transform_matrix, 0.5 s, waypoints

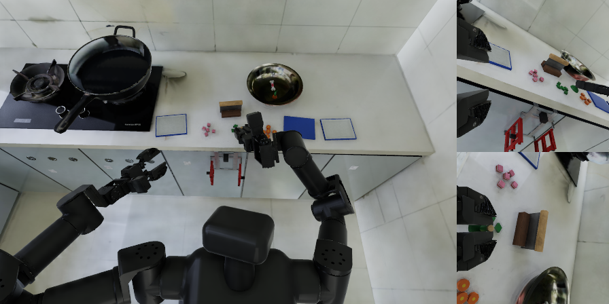R 565 -14 74, 76 31 -57, 37 -93 0, 9. L 419 304 76, 77 -48 -42, -61 -37 -70, 42. Camera -13 26 961, 47 1 -88, 3 -100 0
right matrix: 0.527 0.375 0.763 0.565 0.209 -0.927 0.311 -0.014 0.824 -0.004 -0.567 0.074; gripper: 0.009
left matrix: -0.184 -0.611 0.770 0.419 -0.792 -0.372 -0.485 0.304 0.583 -0.699 -0.415 0.076; gripper: 0.042

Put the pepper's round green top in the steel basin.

right matrix: 0.505 0.212 0.837 0.699 0.112 -0.977 0.180 -0.118 0.856 0.003 -0.517 0.133; gripper: 0.000
left matrix: -0.184 -0.610 0.770 0.418 -0.792 -0.372 -0.484 0.304 0.583 -0.699 -0.415 0.076; gripper: 0.043
